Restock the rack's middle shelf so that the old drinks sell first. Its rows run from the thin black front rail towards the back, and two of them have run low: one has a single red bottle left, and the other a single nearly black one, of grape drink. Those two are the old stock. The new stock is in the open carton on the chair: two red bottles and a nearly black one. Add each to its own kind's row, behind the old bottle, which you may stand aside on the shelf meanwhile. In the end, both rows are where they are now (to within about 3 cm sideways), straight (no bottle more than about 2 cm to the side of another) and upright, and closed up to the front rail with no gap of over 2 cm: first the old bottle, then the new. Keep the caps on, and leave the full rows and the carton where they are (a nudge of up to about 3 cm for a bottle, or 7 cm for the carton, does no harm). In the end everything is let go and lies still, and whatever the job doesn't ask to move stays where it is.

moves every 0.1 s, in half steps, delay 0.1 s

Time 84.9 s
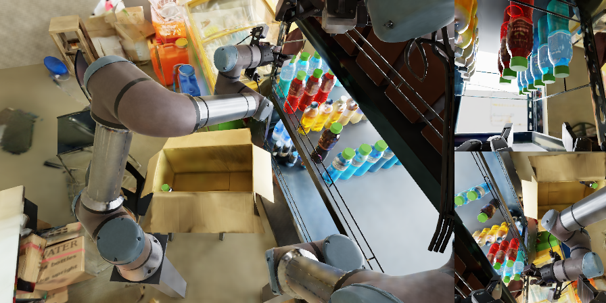C555 R542570379505587550400502507087 L559641468577528557441498580061

hold
L500506503
L498520506494498501500
L495542511487494501500
L490572515477488501500
L482606522467482501500
L476638524459476503500
L467668526452468503500
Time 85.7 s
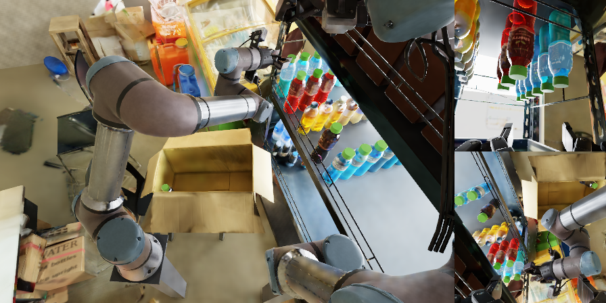C555 R542570379505587550400502507087 L558649470574534558437506577061

L456694525444462502500
L445718522439456503500
L431738518435448506500
L417756510432442506500
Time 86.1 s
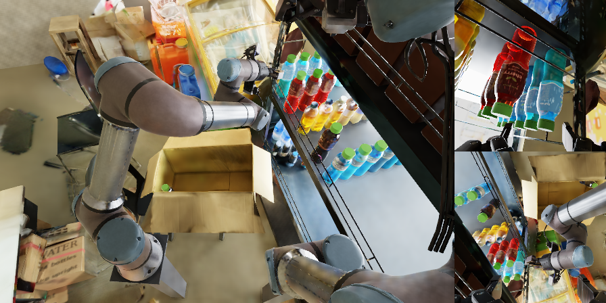C555 R542570379505587550400502507087 L553672473564549559425522563061

L431702505448454505500
L418712498448448508500
L405722489447442509500
L383748479443432511500
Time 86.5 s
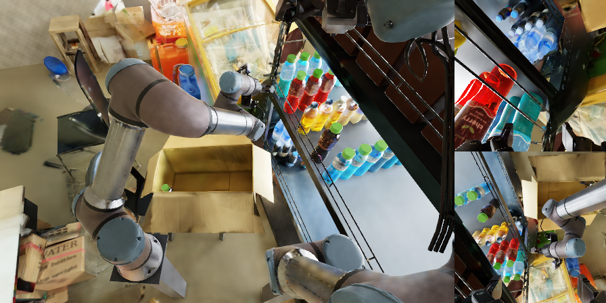C555 R542570379505587550400502507087 L544698473550564558414532539061

L402700480454444509500
L387712469455438512500
L371718458456432513500
L393674464465446512500
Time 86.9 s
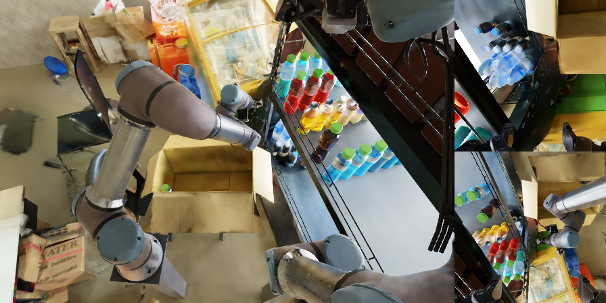C555 R542570379505587550400502507087 L531724470532578554406534508061

L372688452465436515500
L353696441466430517500
L379658449474444516500
L358668437475436519500
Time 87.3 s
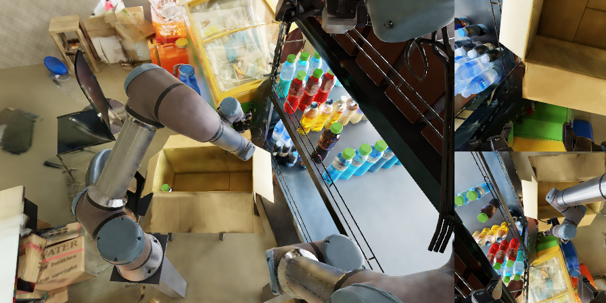C555 R542570379505587550400502507087 L516747464514587548406527478061

L340672424477430523500
L318682408478422528500
L350642424483436525500
L340638414486434527500
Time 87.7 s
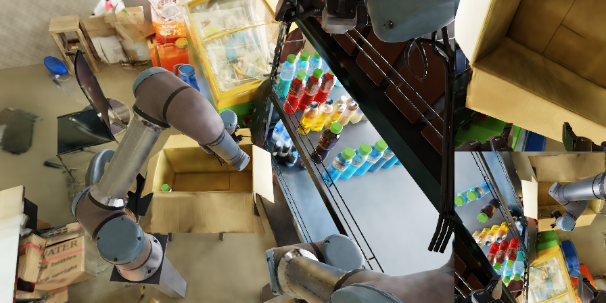C555 R542570379505587550400502507087 L500764457496591542413517453061

L330630407491434530500
L314630396493430534500
L303624388498428538500
L300612384502430538500
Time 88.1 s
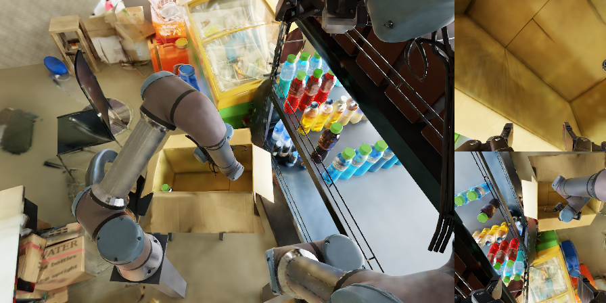C555 R542570379505587550400502507087 L481780446474591533428505430061

L305596385506434541500
L314578386510440541500
L326564392511446540500
L338550400515452538500
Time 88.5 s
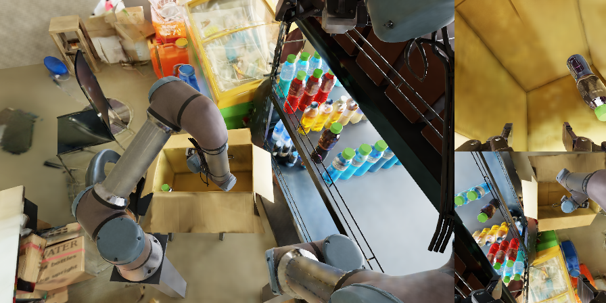C555 R542570379505587550400502507087 L458792433452584524451497413061

L354538409515460535500
L371528419515466530500
L387520431513472526500
L407514442513478524500
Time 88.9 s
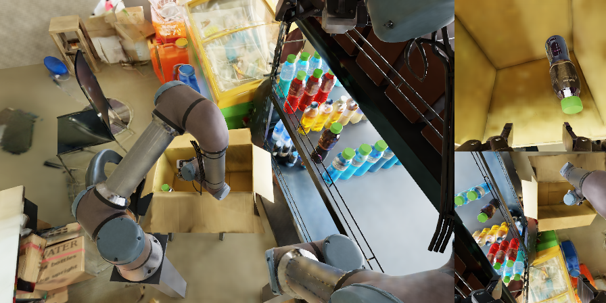C555 R542570379505587550400502507087 L440797422436575519468496405061

L427510454509482519500
L447506468507488515500
L465504477503492510500
L478504487503496507500
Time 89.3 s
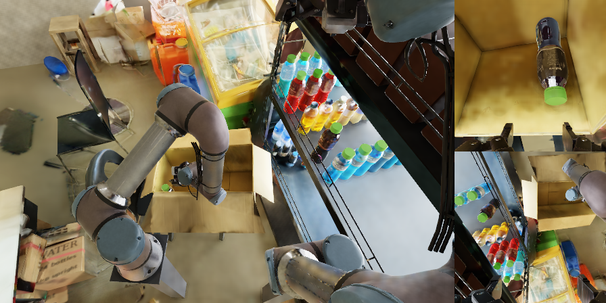C555 R542570379505587550400502507087 L431798416429569517476499403061

L487502491
L492502494
L495502497
L497502498
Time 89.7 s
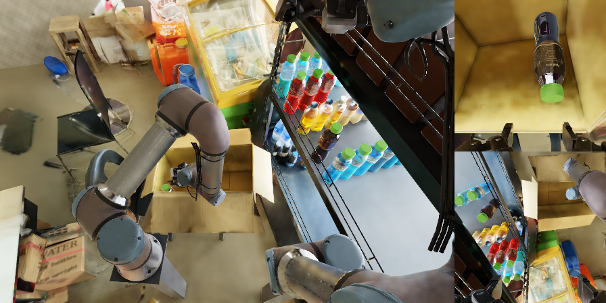C555 R542570379505587550400502507087 L429799415428567516477499403061

L497502498
hold
hold
hold
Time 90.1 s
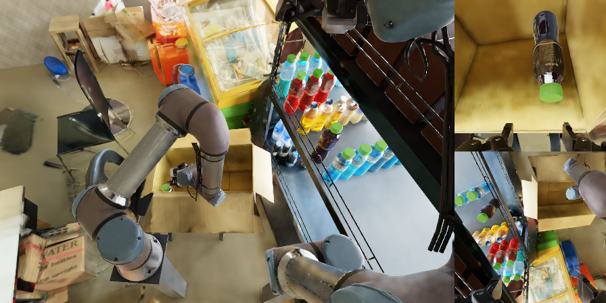C555 R542570379505587550400502507087 L429799415427567516477499403061

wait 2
L497510498498490499500
L492520494496482499500
L487532491496474499500
L482534490494470501500
L481538489494468501500
L481540489494466501500
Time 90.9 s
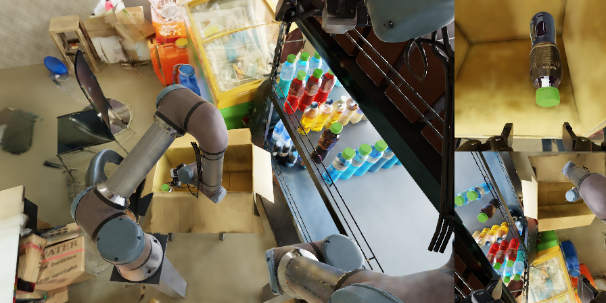C555 R542570379505587550400502507087 L427802413426567507488497401061

L480542486494464501500
L482538487494466501500
L482538487494468501500
L482540487494468501500
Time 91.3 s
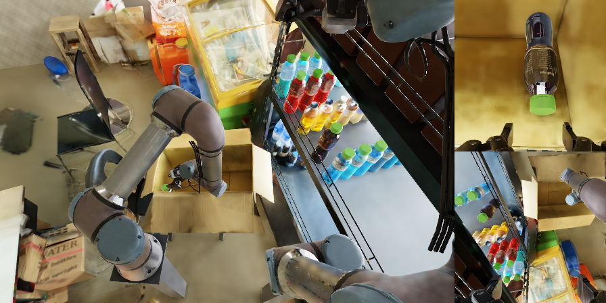C555 R542570379505587550400502507087 L425807412426567495502494400061

L481540489494468501500
L479542488496468502500
L484532491496474502500
L482532490497480500500
